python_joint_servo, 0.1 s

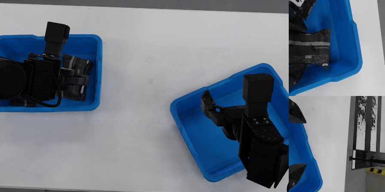R joints 0 -49 23 -129 -70 38 -46, 457 -193 184, 77 10 -63, 13 -99 -1, 83. L joints -40 37 -50 -80 81 50 36, 543 212 55, 46 -7 -88, -15 -99 0, 72. Camera 134 -16 908, 39 2 -92, 5 -100 0
right.servo_j([0.007, -0.852, 0.405, -2.255, -1.218, 0.657, -0.807])
right.gripper.move(0.083)
left.servo_j([-0.692, 0.642, -0.872, -1.402, 1.412, 0.881, 0.625])
left.gripper.move(0.072)

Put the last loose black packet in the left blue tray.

left.servo_j([-0.689, 0.644, -0.872, -1.405, 1.413, 0.881, 0.626])
left.gripper.move(0.081)
